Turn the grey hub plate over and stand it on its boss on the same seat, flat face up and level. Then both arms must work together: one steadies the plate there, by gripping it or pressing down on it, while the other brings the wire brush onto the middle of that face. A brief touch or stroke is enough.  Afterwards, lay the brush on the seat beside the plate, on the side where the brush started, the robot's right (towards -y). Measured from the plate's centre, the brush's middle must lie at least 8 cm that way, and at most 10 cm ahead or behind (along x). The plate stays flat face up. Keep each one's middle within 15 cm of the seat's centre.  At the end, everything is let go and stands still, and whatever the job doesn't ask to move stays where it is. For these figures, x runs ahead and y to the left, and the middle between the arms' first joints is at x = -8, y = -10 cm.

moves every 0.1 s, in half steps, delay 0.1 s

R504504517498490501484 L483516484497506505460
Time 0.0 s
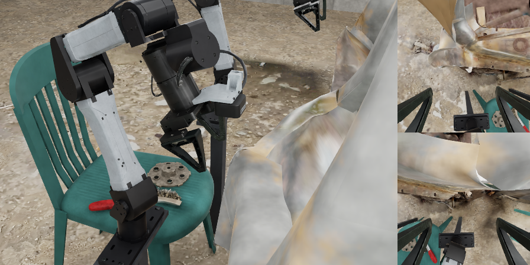C531 R506620431544588484465501406099 L584619588544588481463498407098

R510506535495480503484 L468532468495510513460
R511510552493474503492 L452542452492514517475
R506508555491474502500 L443536444488516516493
R504508552491474502500 L437534442486516515500
R503504531494486501500 L454518459488512509500
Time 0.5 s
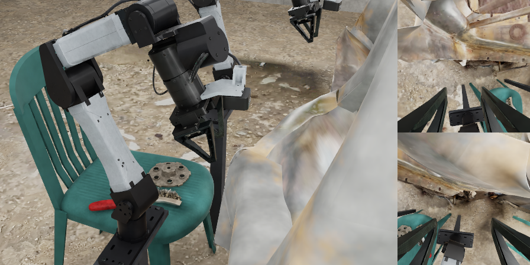C531 R508622440544589490483497402083 L578629582531592478457493410053

R501508531493486503500 L454520459487512511500
R501510539493482503500 L447526453486514515500
R501512549491476502500 L437534442483516519500
R499506531494486501500 L455520457485512511500
R497508530494488501500 L454518459485512511500
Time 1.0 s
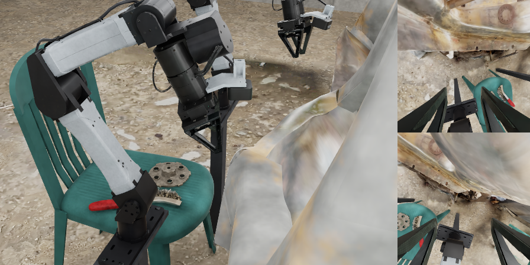C531 R508625450543590495501494400083 L568637574517594471450483415053

R498510536494484501500 L449522453485514513500
R497514549492478500500 L436532446483516519500
R497508530494486499500 L454518459485512513500
R495510530494488501500 L452518460484512515500
R495514538492482500500 L447522455484514517500
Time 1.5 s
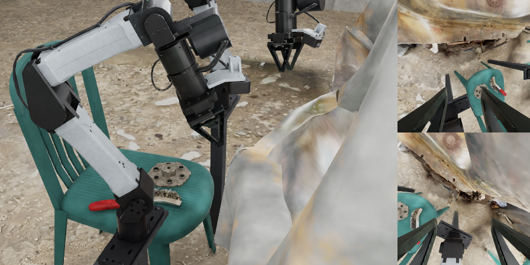C531 R507628459541591499518490402083 L559645567503594466445473421053

R493518548492476500500 L434532450482518523500
R491520549492478500500 L430534449482518525500
R490520551492478500500 L428532448480518526500
R491520547494480501500 L431528451480518524500
R491522549494478501500 L429526453480518526500
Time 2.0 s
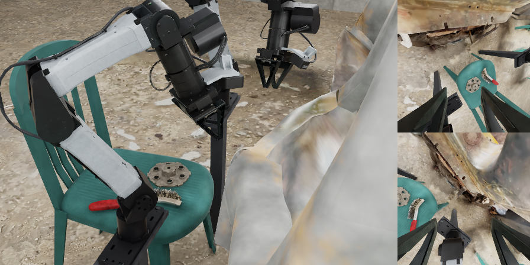C531 R505632471538592503540487409083 L547655558484591461441459430053

R490526553492476500500 L427528452479520528500
R489524549492478500500 L432524458481518528500
R488528551491476502500 L431526459483520531500
R487532557491472502500 L427532459482522533500
R487528548494476501500 L436526467485518531500
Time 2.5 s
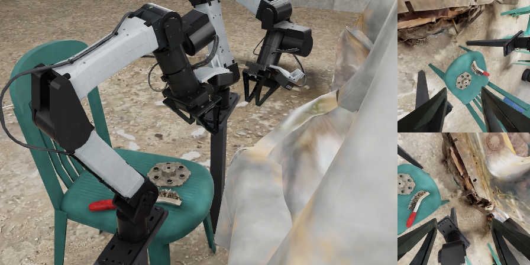C531 R501638483535593507560484421083 L535663551465583457440445442053

R484532550493476503500 L433524468484520533500
R481534557491472502500 L434526466482522533500
R484530550493476503500 L439522471483520531500
R482534549491474502500 L440520476483522531500
R479538555493470503500 L440520476480524532500
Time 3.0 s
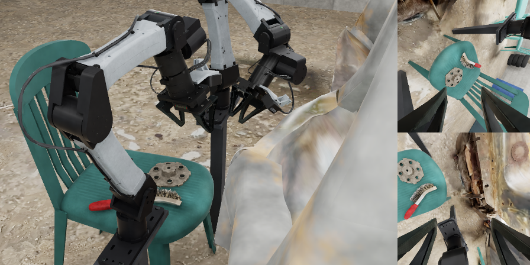C531 R497645495530595509576482437083 L524671546445572458446431452053

R480534549493472503500 L445518479483522531500
R479538548491470502500 L445518481481522530500
R475540556491464504500 L445518479478524532500
R476538550491466504500 L450514484481520530500
R472542549490464506500 L454516487478522532500
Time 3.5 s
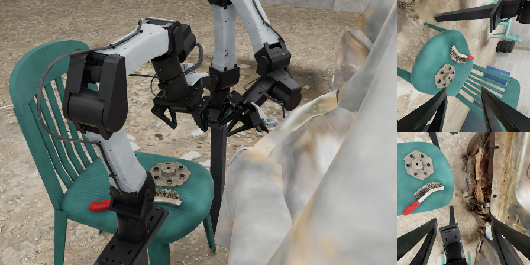C531 R493653506526596510587481454083 L514679543428558463454419463053

R469546554492462506500 L456516486476522531500
R472542549492466506500 L462514487477520530500
R470546549490464506500 L466512486473520529500
R469548554492460506500 L469514485470522530500
R471544547492464506500 L476512480470518524500
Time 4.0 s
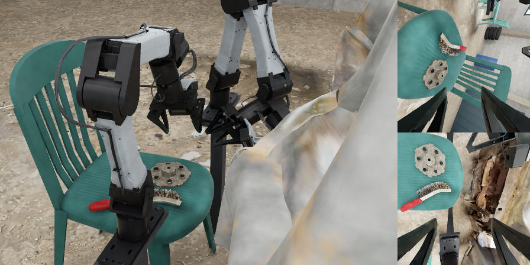C531 R488662517522597511595482475083 L506686544413540472468410471053

R469550544490462508500 L483514478464518522500
R470552551490458508500 L485516478463518526500
R471548545490462508500 L488520479464516522500
R471550547490460508500 L490528483461516520500
R471548555494458507500 L493530486460518522500
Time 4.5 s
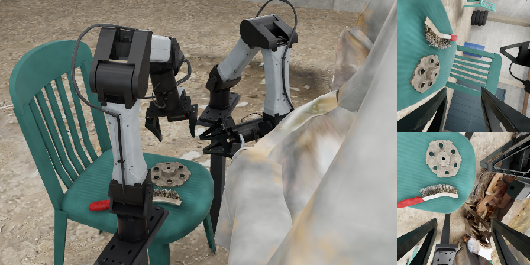C531 R484673526515598508599485498083 L501691545403519483485404478053

R474542551494462507500 L494532488461514518500
R475542554496460507500 L496536493460514515500
R476542566498458508500 L499532496462514514500
R477534563500462508500 L499530498467512511500
R478540561498458508500 L498520501472508506500
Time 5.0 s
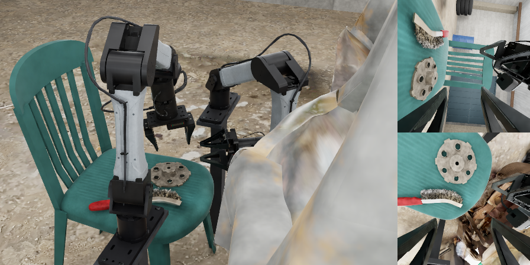C531 R481684533511599505598489519083 L500696544401502489499401488053

R479544565498456508500 L498508500477506501500
R480538561498460508500 L499504498484504498500
R481544557496460507500 L499504498490504500500
R483540558500460508500 L499504498494504499500
R483534554501466506500 L499504498
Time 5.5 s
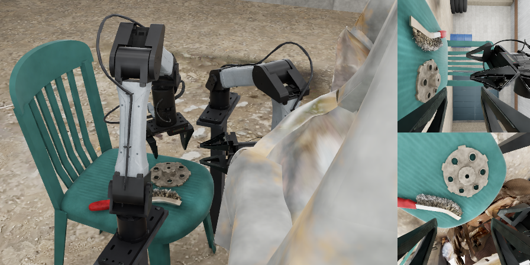C531 R478696542505600501590495542083 L500698545400499491501400498053

R486530544501468506500
R488526544503470507500
R488524542503474507500
R489520537501476506500
R489512530503482505500
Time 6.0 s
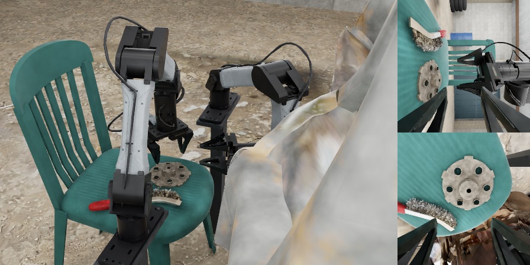C531 R477703547503600498582499557083 L500698544400499493501400500053

R489508530503486505500
R491508529503486505500
R491512531503486505500
R490514526501486504500
R490512526503486505500
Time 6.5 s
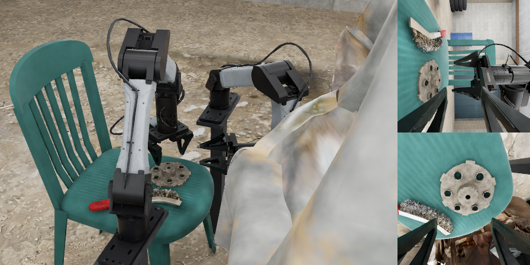C531 R477706550502600497578500562083 L500698544400499493501400500053

R490508526503488505500
R490504524503490505500
R491500522503494503500
R492498519503494503500
R490498518503496503500
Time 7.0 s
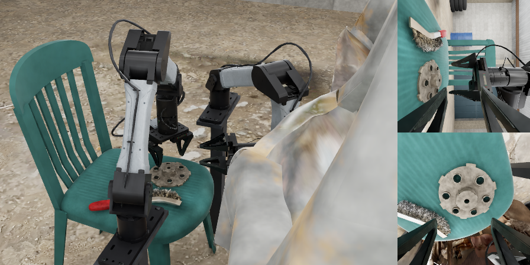C531 R477707551501600497576501565083 L500698544400499493501400500053

R490498516503496503500
R491500512
R494500507
R497500503
hold
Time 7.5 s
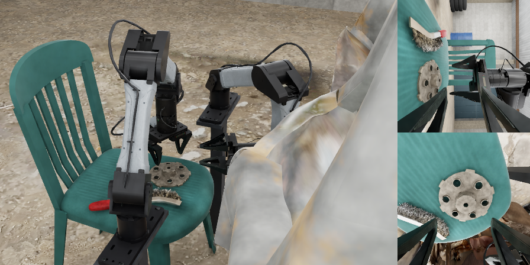C531 R476707553500600498575501566083 L500698544400499493501400500053

hold
hold
R500512510500488500500
R500526518500478500500
R501538515500470500500
R501540504500468500500
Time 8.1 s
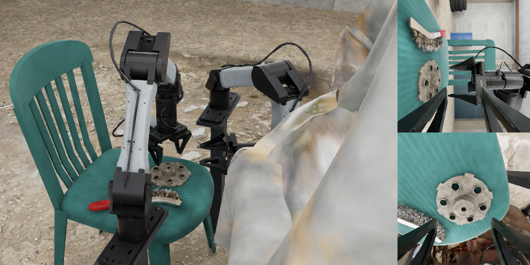C531 R476710555500600499571501571083 L500698544400499493501400500053

R500526500500474500500
R501524494498478500500
R500526492498480500500
R500528490498482500500
R499528487496484501500
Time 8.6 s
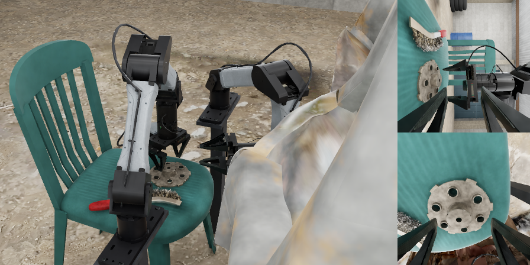C531 R476715557500600500559500581083 L500698544400499493501400500053

R498522483494488501500
R498524481494494501500
R499522485
R499524485
R500520484
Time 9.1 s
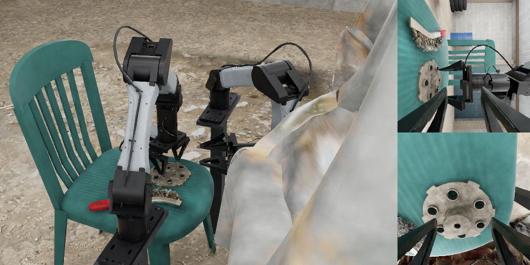C531 R476718557500600500554500584083 L500698544400499493501400500053

R500516484
R500512484
R500510484
R500510484
R500510484
R500510484
R499508485
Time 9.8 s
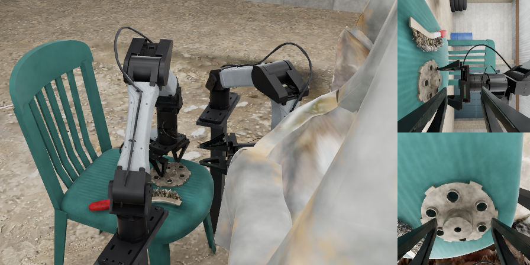C531 R476719557500600500554500584083 L500698544400499493501400500053

R500504492
R501502496
hold
hold
R500500500500500500460
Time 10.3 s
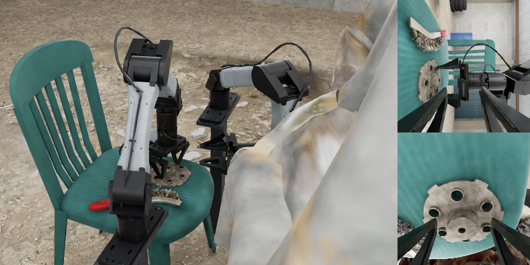C531 R476720555500600498554502584083 L500698544400499493501400500053

R500500500500500500460
R500500500500500500460
R502500500502500500460
R501500502502500500460
R502500500500500500460
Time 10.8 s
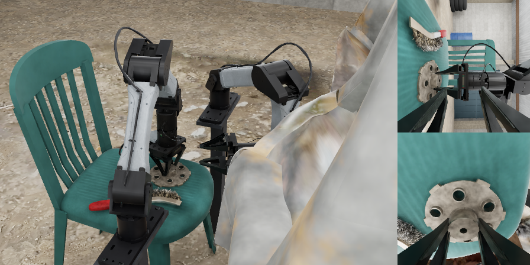C531 R476720555499600498554502584043 L500698544400499493501400500053

R502500500500500500460
R502482499
R503462495
R504428482
R506394475502498499490
R510370474509498498490
R516358483517498498490
R519372478515500497490
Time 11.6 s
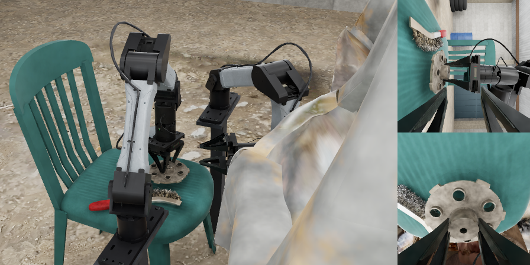C531 R475710547499600493552507585043 L500698544400499493501400500053

R519392472513500499490
R512426482509500498490
R508450494509500498490
R505464505509500498490
R505466505509500498490
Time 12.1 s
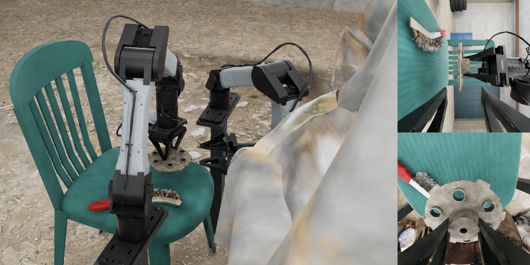C531 R477698542499600495552505585043 L500698544400499493501400500053

R506464510509500498490
R506464510509500498490
R506468510509502498490
R506478510507502497490
R505490505
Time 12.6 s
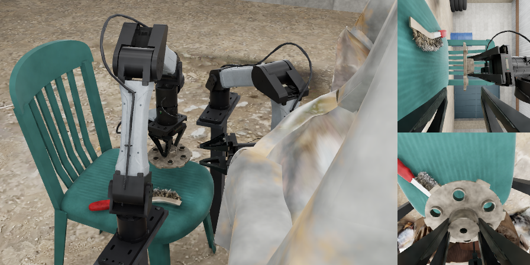C531 R478695543499600498552502585043 L500698544400499493501400500053

R503496503
R503498503
R501498504
R501498504
R501498504
R501498504
R501498504
R501498504
R501498504
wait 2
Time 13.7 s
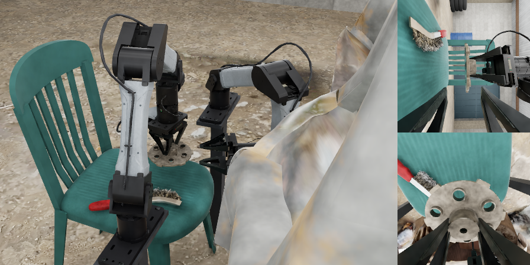C531 R478694543500600499552501585043 L500698544400499493501400500053

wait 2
R509500498 L490490500
R517500498 L480484499
R521500497 L476480498
R519500496 L479476495
R513502497 L486476491496496499500
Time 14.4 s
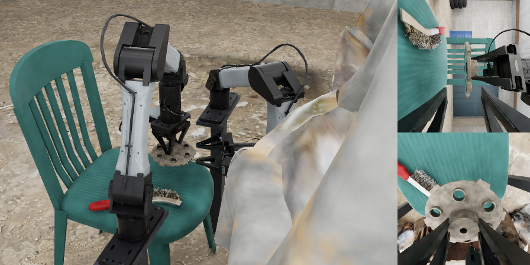C531 R480694543500600500554500584043 L497698545400498495502400498053

R513502497 L488478489494496499500
R515502497500494502490 L488480489492496498500
R515502495 L486482489492496498500
R515502495498494501490 L486482489493496496500
R509504496498494501490 L490482490493496496500
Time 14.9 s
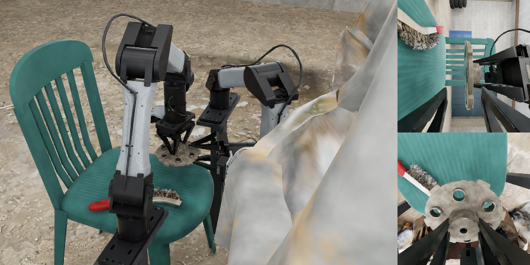C531 R483693543500600500554500584043 L494698545400498495502400497053

R504504499 L496482489493496496481
R500506498 L500482490492496498481
R499506498 L502484490492496498491
R500508498 L502484492492496498500
R500508498 L501484494492498498500
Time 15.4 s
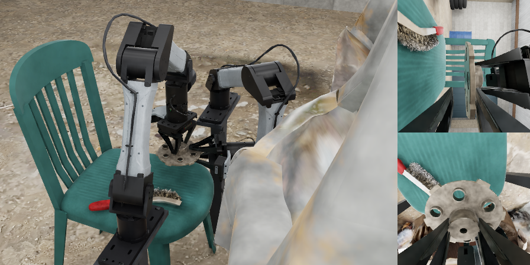C531 R484693543500600500554500584043 L492697545400498494502400497035

R500506498 L501486494492498498500
R499506498 L501490496494498499466
R499506498 L500494498498500500466
R499506498 L500498500500500500489
R499508498 L502500500500500500496
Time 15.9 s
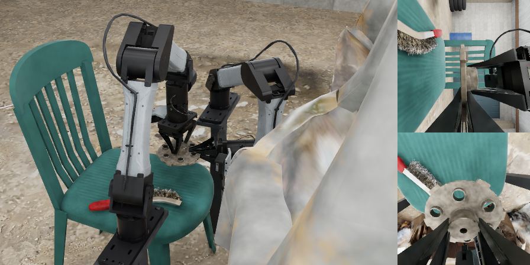C531 R485693543500600500552500585043 L492695544400499493501400500006

R499508498
R499508498
R499506496
R499506496
R499506498
R499506498
R499506498
R499506496
R499506496
R497506495
R497506495
R499506496
R499506496
R497506495
R499506496
R499506496498500501529
R499504496498500501529
R499504498500500500523
R500492502
R500492500
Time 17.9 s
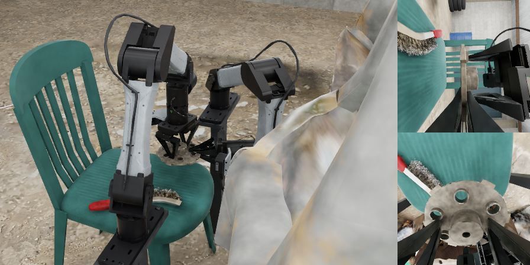C531 R484695542499600497552503585070 L492696544400499493501400502006

R500492500
R497462497
R493432496
R494432501
R487418513511486496500 L500502500527500500496
R472408508513474499500 L499502504553502502496
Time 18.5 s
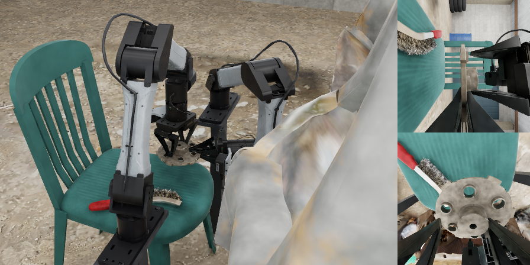C531 R484690539499600494552506585070 L493695543400498492502400497006

R449420498513460499500 L499502504593504507496
R433436495515452499500 L499502504625504510496
R424470484510452500500 L499502504639502512496
R421498469504454501500 L499502504643502511496
R436506473502464500500 L499502504619502509496
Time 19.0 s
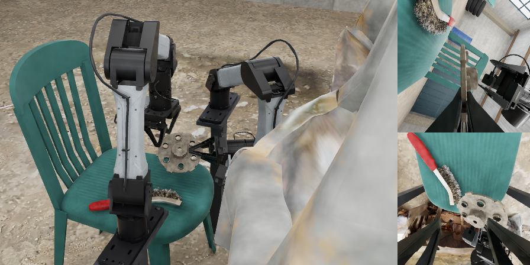C531 R473681535500600497531503595070 L493695543400499492506420440006

R441512478506468501500 L499502504613502510496
R441518480508470502500 L500502502611502509496
R438520475506470501500 L500504502607502508496
R438528475504470501500 L499504504613502508496
R439532478506470501500 L499504504617502509496
